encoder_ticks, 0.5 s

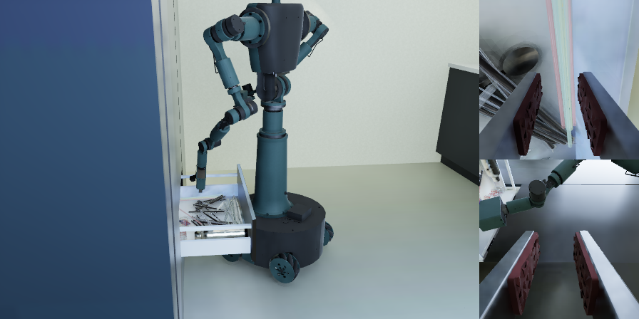R joints 125 -119 133 52 35 -115 -21, 320 -55 417, -28 96 -1, -1 0 100, 21. L joints -67 -96 109 -71 5 31 -55, 299 281 75, 29 -24 -93, 56 -74 37, 22. Base. Camera -984 1768 943, 54 -77 -34, -82 -57 0
3472,694,3557,2643,2444,739,1808,21,1286,961,3287,1242,2100,2396,1422,22,0,0,2048

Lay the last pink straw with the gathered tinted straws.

3472,694,3557,2643,2444,739,1808,20,1370,1029,3365,1194,2487,2533,1539,22,0,0,2048
